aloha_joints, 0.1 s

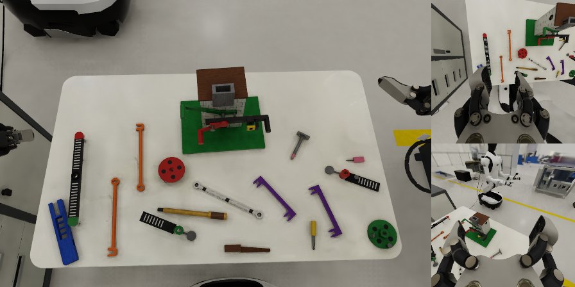R joints -71 -47 104 -123 -26 -6 53, 493 -276 482, 87 49 -3, 49 -87 0, 126. L joints 16 -8 -45 -103 -5 24 -88, 435 388 390, 49 -20 -85, -2 -98 21, 50. Camera 186 53 897, 39 -2 -92, -6 -100 0
[0.277, -0.146, -0.783, -1.806, -0.085, 0.416, -1.529, 0.39, -1.233, -0.824, 1.819, -2.139, -0.448, -0.098, 0.930, 1.00]

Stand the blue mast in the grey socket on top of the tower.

[0.056, -0.125, -0.475, -1.769, -0.104, 0.420, -1.530, 0.38, -1.233, -0.824, 1.819, -2.139, -0.448, -0.098, 0.930, 1.00]
